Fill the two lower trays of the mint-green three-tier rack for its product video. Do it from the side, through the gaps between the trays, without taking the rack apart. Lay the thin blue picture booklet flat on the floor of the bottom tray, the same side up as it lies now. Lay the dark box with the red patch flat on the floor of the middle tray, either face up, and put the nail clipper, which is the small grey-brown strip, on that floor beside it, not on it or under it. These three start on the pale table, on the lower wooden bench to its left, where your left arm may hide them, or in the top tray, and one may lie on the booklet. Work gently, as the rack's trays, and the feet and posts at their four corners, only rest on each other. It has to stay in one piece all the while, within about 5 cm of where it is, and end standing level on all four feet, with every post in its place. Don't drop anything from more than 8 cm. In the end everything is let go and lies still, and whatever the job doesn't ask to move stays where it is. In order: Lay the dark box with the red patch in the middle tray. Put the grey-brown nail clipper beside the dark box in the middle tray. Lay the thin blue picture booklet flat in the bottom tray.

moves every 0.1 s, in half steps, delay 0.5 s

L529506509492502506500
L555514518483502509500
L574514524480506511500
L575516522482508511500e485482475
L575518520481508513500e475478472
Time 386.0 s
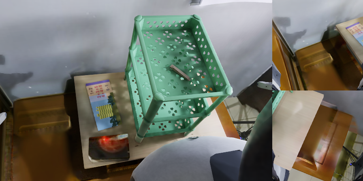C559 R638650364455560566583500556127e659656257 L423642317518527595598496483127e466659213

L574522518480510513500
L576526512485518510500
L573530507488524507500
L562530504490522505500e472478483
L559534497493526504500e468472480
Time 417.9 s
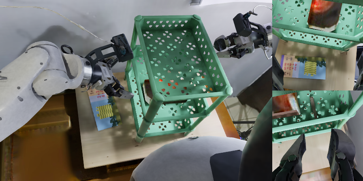C559 R589642378420559503503500600034e636560312 L515642343576556533540499408116e423616259

L485556510478470510500
L484556512478470510500
L483556514478470512500e522530525
L485554514480470513500e523532528
L488552513479470508500
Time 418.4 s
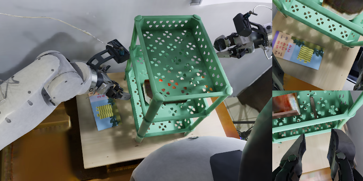C559 R589642378420559503503500600034e636560312 L510656346559570539564489424116e424618261

L484552512478470510500
L483552514478470510500
L485546514478470510500
L485544514478470510500
L487542515480470511500
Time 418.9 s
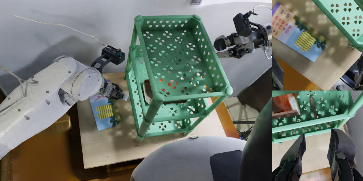C559 R589642378420559503503500600034e636560312 L506669350541583539583484447116e429623267

L487538515478468510500
L488536513478468510500
L487530515478470510500
L490526514478470510500e529476548
L489522516480468511500e531470549
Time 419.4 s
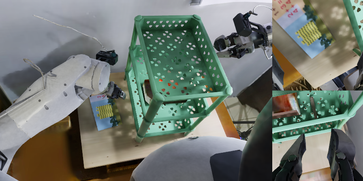C559 R589642378420559503503500600034e636560312 L502681352523593530596484475116e435626275

L487522517480468513500
L490536514478468510500
L492546514479470508500
L491532508486482506500e527486527
L494528505495492503500e512486516
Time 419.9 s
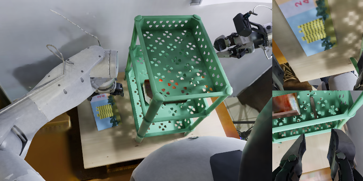C559 R589642378420559503503500600034e636560312 L500689355509598515599490506116e443626286

L489528507
L494532500
L498526499
L498522499
L498518499499498502500
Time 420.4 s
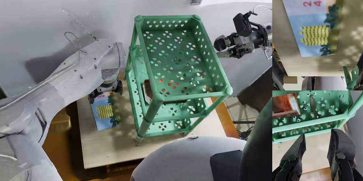C559 R589642378420559503503500600034e636560312 L499697358501600501596499528116e452624294

L498516499e504492507
L498516499e504490507
L493514502
L495512503
L499508502
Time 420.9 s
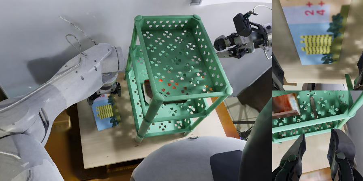C559 R589642378420559503503500600034e636560312 L498703358500600501596500529116e453624295

L498504499
hold
hold
L498512499
L498522501
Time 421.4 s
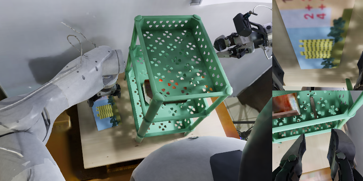C559 R589642378420559503503500600034e636560312 L498706358500600501596500530116e454624295

L498528499
L498524499
L498518499
L498514501
L498514501
L498516501
